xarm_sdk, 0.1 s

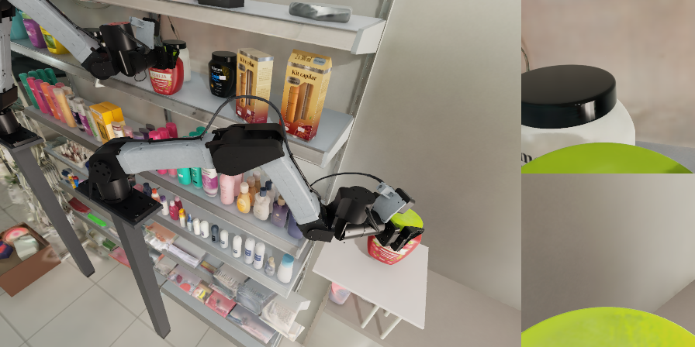R 338 -862 161, 72 -70 -3, -70 -72 -3, 85. L 402 -25 389, 96 26 4, 26 -96 0, 84. Camera -242 -742 600, 71 36 -60, 50 -86 8
right.set_servo_cartesian([337.8, -862.4, 160.7, -138.1, -87.8, -86.0])
right.set_gripper_position(737)
left.set_servo_cartesian([401.8, -25.3, 388.9, -4.7, -87.6, -160.0])
left.set_gripper_position(728)

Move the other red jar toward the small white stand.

right.set_servo_cartesian([343.3, -882.2, 163.0, 27.4, -88.7, -252.5])
right.set_gripper_position(593)
left.set_servo_cartesian([400.8, -27.2, 374.3, -54.7, -87.6, -110.6])
left.set_gripper_position(597)
